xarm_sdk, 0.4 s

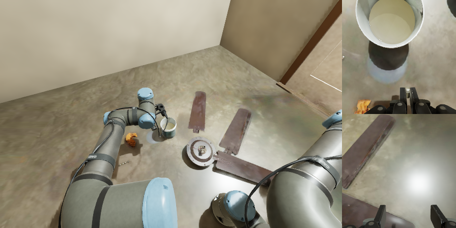R 237 -667 353, 43 -1 -90, -1 -100 0, 64. L 410 183 193, 1 -2 -100, -88 -47 0, 9. Camera -75 33 944, 63 4 -78, 3 -100 -2
right.set_servo_cartesian([236.9, -666.7, 353.5, 179.9, -25.7, -0.4])
right.set_gripper_position(617)
left.set_servo_cartesian([410.0, 182.9, 193.1, -179.9, -1.1, -62.2])
left.set_gripper_position(83)

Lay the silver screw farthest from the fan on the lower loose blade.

right.set_servo_cartesian([236.7, -666.6, 353.3, 179.9, -25.7, -0.5])
left.set_servo_cartesian([397.6, 46.2, 248.9, -180.3, -0.7, -62.8])
left.set_gripper_position(3)
